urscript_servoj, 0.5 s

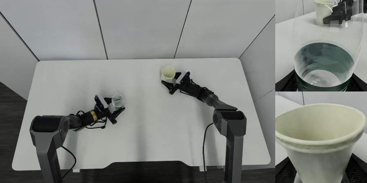R joints -1 154 -98 -70 -58 39, 571 -135 27, 57 79 -22, 81 -59 -2, 61. L joints -2 132 -50 59 -67 -12, 410 118 43, 52 -81 -28, -84 -55 2, 61. Camera 73 31 918, 42 -1 -91, 0 -100 1
servoj([-0.0153, 2.6795, -1.7120, -1.2221, -1.0056, 0.6788]) # right
rq_move(100) # right
servoj([-0.0384, 2.3099, -0.8806, 1.0308, -1.1689, -0.2052]) # left
rq_move(99) # left

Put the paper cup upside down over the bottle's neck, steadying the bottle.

servoj([-0.0128, 2.5980, -1.6749, -1.2364, -0.9976, 0.6325]) # right
rq_move(104) # right
servoj([-0.0062, 2.2620, -0.9084, 1.0944, -1.1374, -0.2838]) # left
rq_move(106) # left
